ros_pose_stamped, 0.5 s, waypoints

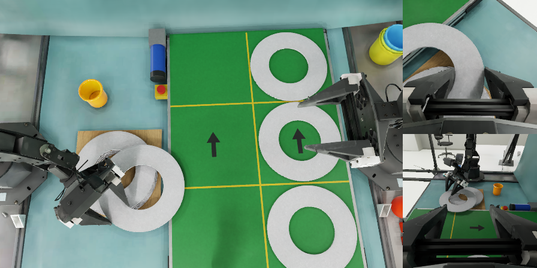R -7 -183 273, -3 99 -12, 100 3 2, 67. L -123 194 61, -49 -49 -72, -71 71 0, 48. Camera -160 -4 769, 28 0 -96, -4 -100 -1
right_pose: {position: {x: -0.0071, y: -0.1831, z: 0.2729}, orientation: {x: -0.518, y: -0.541, z: -0.466, w: 0.471}}
right_gripper: {position: 0.0666}
left_pose: {position: {x: -0.1233, y: 0.1941, z: 0.0609}, orientation: {x: 0.354, y: -0.858, z: 0.141, w: 0.344}}
left_gripper: {position: 0.0477}

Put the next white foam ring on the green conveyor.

right_pose: {position: {x: -0.0072, y: -0.1831, z: 0.2731}, orientation: {x: -0.518, y: -0.541, z: -0.466, w: 0.472}}
left_pose: {position: {x: -0.1684, y: 0.1146, z: 0.0689}, orientation: {x: 0.303, y: -0.875, z: 0.131, w: 0.354}}
left_gripper: {position: 0.0375}
